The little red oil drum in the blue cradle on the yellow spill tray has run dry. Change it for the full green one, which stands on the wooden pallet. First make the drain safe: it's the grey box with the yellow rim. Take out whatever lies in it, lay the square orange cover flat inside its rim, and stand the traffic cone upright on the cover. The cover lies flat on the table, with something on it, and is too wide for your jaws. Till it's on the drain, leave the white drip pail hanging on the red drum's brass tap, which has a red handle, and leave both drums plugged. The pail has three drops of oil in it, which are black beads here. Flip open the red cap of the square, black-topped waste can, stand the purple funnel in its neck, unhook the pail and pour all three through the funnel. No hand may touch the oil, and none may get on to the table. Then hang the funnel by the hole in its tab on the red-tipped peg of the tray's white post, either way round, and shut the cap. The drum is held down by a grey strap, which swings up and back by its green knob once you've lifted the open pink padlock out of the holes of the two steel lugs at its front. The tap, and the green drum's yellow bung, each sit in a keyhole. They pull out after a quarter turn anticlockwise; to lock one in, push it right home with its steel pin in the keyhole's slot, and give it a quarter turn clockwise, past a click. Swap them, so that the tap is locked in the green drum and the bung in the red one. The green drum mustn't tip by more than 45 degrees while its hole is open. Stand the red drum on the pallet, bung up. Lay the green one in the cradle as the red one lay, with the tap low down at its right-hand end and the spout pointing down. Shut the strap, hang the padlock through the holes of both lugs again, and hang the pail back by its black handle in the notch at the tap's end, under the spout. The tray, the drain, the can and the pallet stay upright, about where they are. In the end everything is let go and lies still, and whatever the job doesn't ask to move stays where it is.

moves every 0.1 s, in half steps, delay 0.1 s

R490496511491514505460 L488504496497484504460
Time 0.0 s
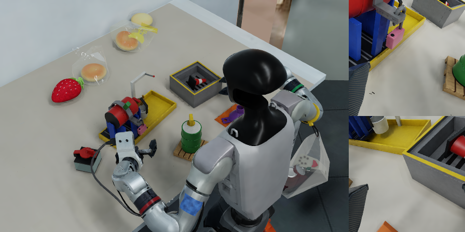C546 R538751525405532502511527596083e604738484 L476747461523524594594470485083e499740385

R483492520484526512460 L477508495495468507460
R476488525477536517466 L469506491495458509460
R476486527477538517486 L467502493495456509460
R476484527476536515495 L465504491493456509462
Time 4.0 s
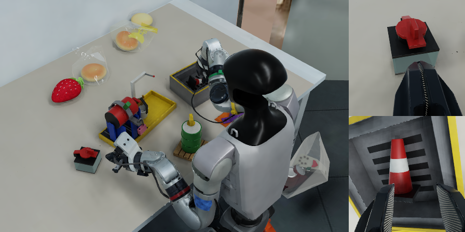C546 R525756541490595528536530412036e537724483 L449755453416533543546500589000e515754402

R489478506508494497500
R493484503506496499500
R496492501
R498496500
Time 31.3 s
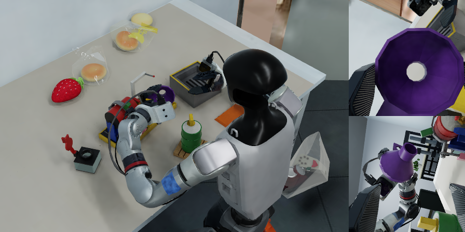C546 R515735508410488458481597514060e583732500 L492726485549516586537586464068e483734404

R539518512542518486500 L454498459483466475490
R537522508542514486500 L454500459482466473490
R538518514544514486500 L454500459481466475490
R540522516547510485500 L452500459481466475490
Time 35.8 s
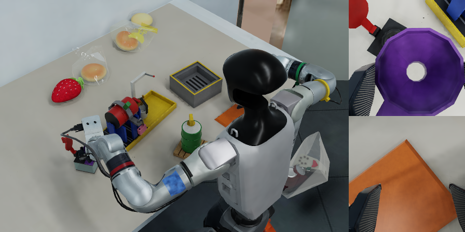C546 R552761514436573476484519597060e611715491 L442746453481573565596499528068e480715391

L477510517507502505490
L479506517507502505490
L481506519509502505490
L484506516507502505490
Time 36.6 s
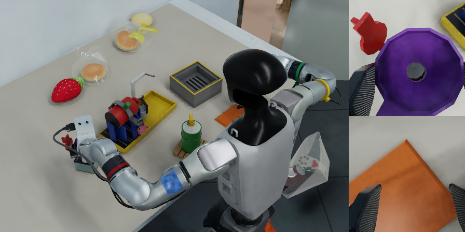C546 R552761514436573476484519597060e611715491 L435747458477565572596503528068e479719395

L492502513
L497502510
L503502507
L505502505
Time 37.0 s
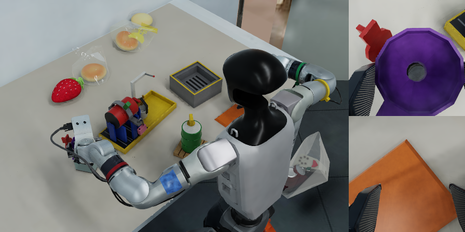C546 R552761514436573476484519597060e611715491 L433747459476564573596503528068e478720397

L505502507
L505502507
L505500505
L504500503
hold
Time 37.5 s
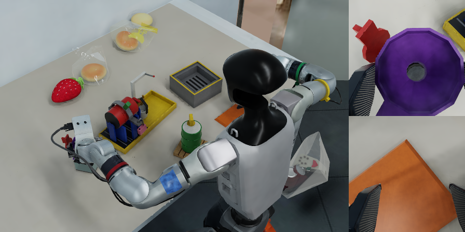C546 R552761514436573476484519597060e611715491 L433748460477564574596503527068e478720397

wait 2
L500506500
L500512500
L498512500
L497510495
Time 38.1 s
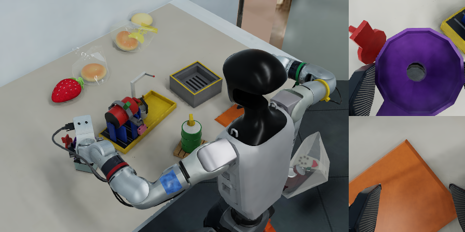C546 R552761514436573476484519597060e611715491 L434749460478563574596503526068e479720397

L499510494
L501510492
L503508492
L501500496
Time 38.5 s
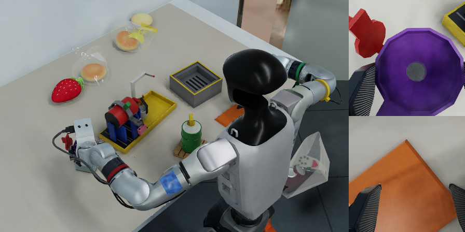C546 R552761514436573476484519597060e611715491 L434751459478564574596503526068e479721396

L501500496
L499502496
L499502496
L498504500491498495490
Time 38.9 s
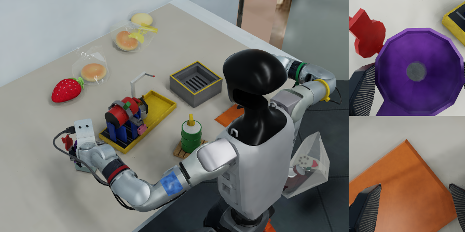C546 R552761514436573476484519597060e611715491 L434751459478564574596503526068e479721396

L495506503483498491490
L496512501477498489490
L494520497475498488490
L497526495477498489490
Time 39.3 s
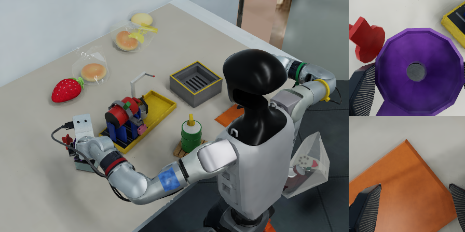C546 R552761514436573476484519597060e611715491 L433750461481570568597501526068e477719401

L497530495481498491490
L497534493483498491490
L497524495489498494490
L497514493492498497490
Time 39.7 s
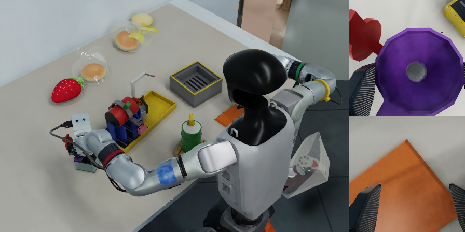C546 R552761514436573476484519597060e611715491 L433753462484576563597499526068e476717405

L497508495
L499504496
L497504495
L499504496
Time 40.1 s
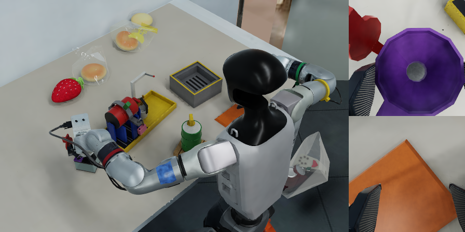C546 R552761514436573476484519597060e611715491 L433754462485577562597499526068e476717406

L499504496
L499504496
L499504496
L499504496
L499504496
L499504496
L498502498
L500502498
hold
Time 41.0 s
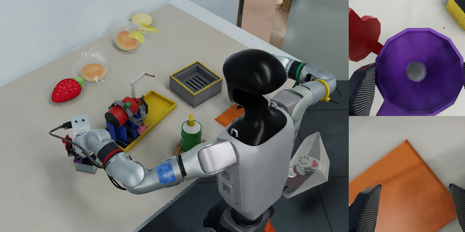C546 R552761514436573476484519597060e610716491 L433755461484578561597499526068e475717406

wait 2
R483522491 L500500500500498500516
R464544485 L500500500500498500516
R468542481 L502498502502500500511
R482538485 L503490510506504501500
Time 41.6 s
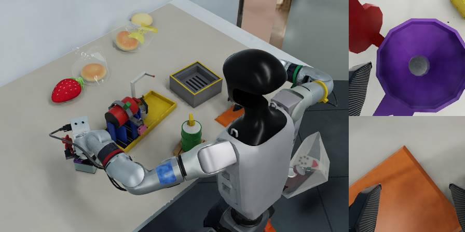C546 R548764514436573476484518597060e609719492 L433756460484579559596499528081e476717406

R488532488498500500500 L501490510
R487528492 L507468493
R497524495 L512444475504502501500
R498518498 L520436473506504499500
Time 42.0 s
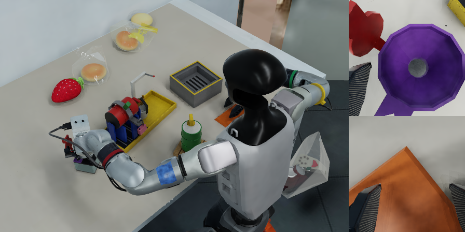C546 R546770512436573476485519597060e607722492 L433753459483578560596500527081e476717404

R499512496 L532436489519514497500
R499508496 L547436509529524494500
R499504496 L552430520539530498500
R499504494 L552428528543532498500
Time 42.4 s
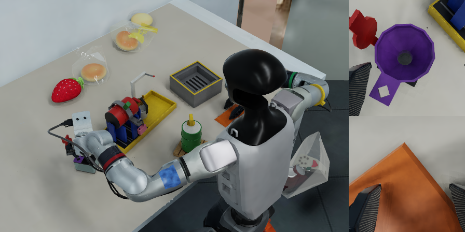C546 R546771512436573476485518597060e607723492 L438743456490572569598495519081e477713397

R504504488 L554432530542532500500
R509502483 L556434532542530500500
R525502467 L565446536542530500500
R539502455 L571456539543530498500
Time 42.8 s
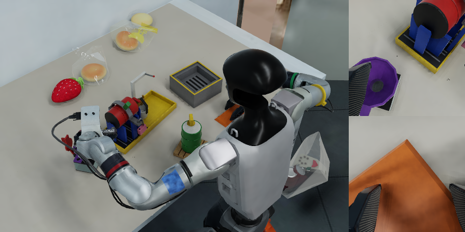C546 R547772511436573477484517597060e609723491 L448734461505554584600491500081e479715392

R542502450 L576470544541528498500
R537498453 L574476545536526499500
R530498462 L563486540528520500500
R515498478 L561494537526520500500
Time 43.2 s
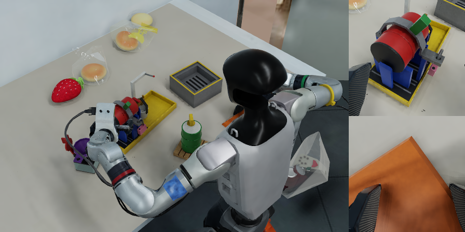C546 R554772504436573477484517597060e615718486 L460730468520534592598492481081e481722391

R503500490 L561500537525518498500
R501500494 L562504535524518500500
R501502494 L541506522514512500500
R501502494 L536506519512510500500
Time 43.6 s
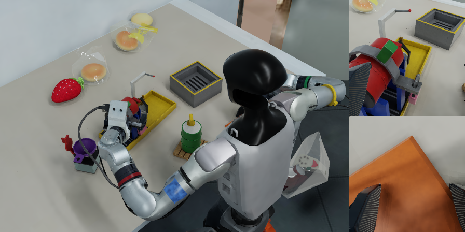C546 R556772503436573477484517597060e616717484 L471729475531518593595494469081e483729394

R501502494 L532506519510510499500
R501502494 L536506519510510499500
R501502496 L528504516508508501500
L524504514508508501500
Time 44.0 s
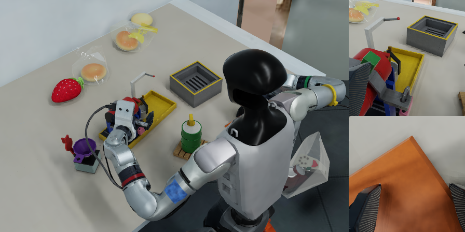C546 R556772502436573477484517597060e616717484 L475730478535513593594496465081e484732396

L523504511506508499500
L521504509506506499500
L519504509504506499500
L519504509506506499500
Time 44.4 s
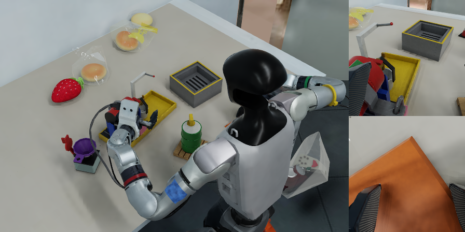C546 R556772502436573477484517597060e616717484 L478730480538510592593498462081e485734397

L517504507504506499500
L512504504
L506504501
L506502501
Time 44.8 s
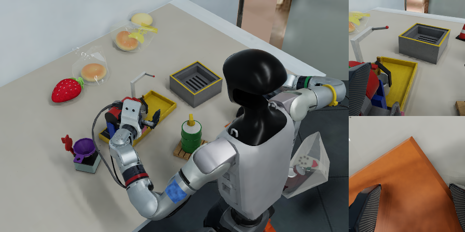C546 R556772502436573476484517597060e616717484 L480730481540508591592498460081e485735398

L506502501
L506502501
L504502501
hold
hold
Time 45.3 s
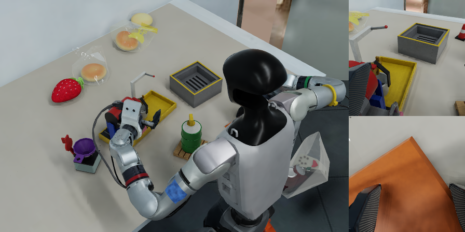C546 R556772502436573476484518597060e616717484 L480731481540508591592498460081e486736398

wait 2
R493488507
R486476514
R488454514
R490436513
R493426509517500507500
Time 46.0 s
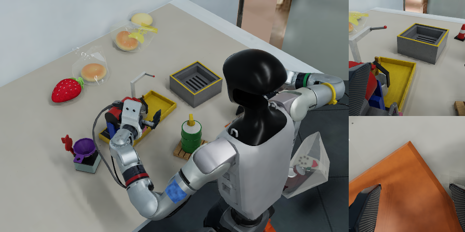C546 R556769503438574475485521597060e616715484 L480730481540507591591498460081e486736398

R491420509530500515500
R488436510546500519500
R488454514553502522500
R491468517558502521500
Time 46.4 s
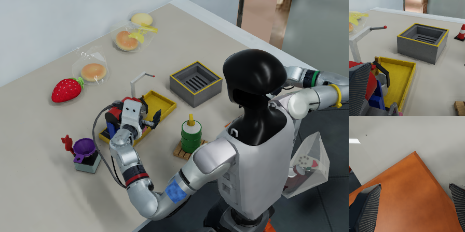C546 R557759502432573488488505599060e621713477 L480730481540507591591498460081e486736398

R494472513558502519500
R496474512558500519500
R497476508556500516500
R497478506556500516500
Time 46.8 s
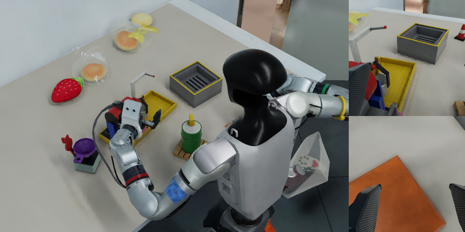C546 R557757503426567509492478597060e624716466 L480730481540507591591498460081e486736398

R496480499554500516500
R496480497552498516500
R497480495550498515500
R497482493550498515500
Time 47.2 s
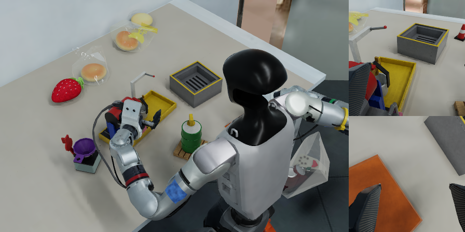C546 R558755504421553532499447585060e624720453 L480730481540507591591498460081e486736398

R501484494550500515500
R504486486551500514500
R507488481549500513500
R514494472549500509500
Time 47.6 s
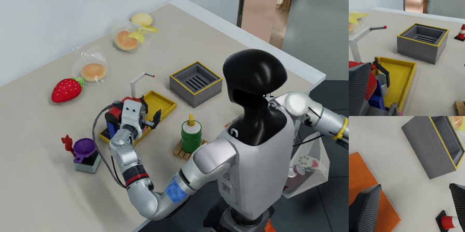C546 R560753504420537547506427568060e622723444 L480730481540507591591498460081e486736398

R519496466550500505500
R528500458549500499500
R534504450547500497500
R545508444548502491500
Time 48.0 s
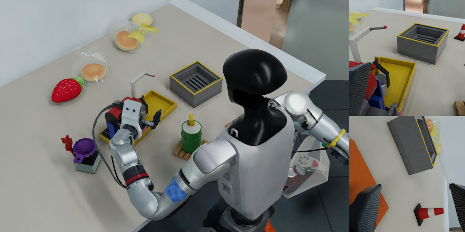C546 R565754500422520559510411544060e617726434 L480730481540507591591498460081e486736398

R549512439546504489500
R554514435544504486500
R554516433542504486500
R537514453526500490500
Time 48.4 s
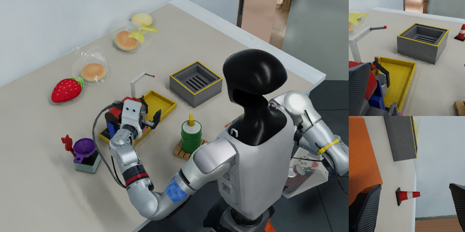C546 R575756491426506567506401516060e609726425 L480730481540507591591498460081e486736398

R528532462518500490500
R522540471517500494500
R520542475513502496500
R509540481
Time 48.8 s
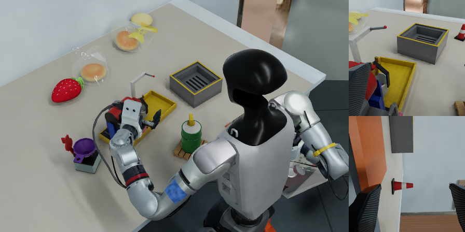C546 R580761486427501569501400502060e606728423 L480730481540507591591498460081e486736398

R504536488
R499534492
R501528492e516502516
R501522492e518496515
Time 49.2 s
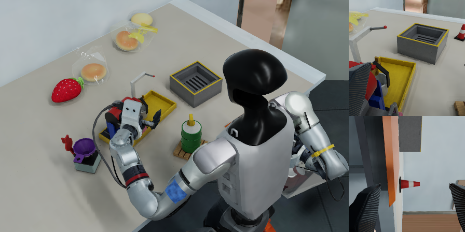C546 R580768485428500569500400500060e606732426 L480730481540507591591498460081e486736398

R501518494
R499516494
R499514494
R499514492
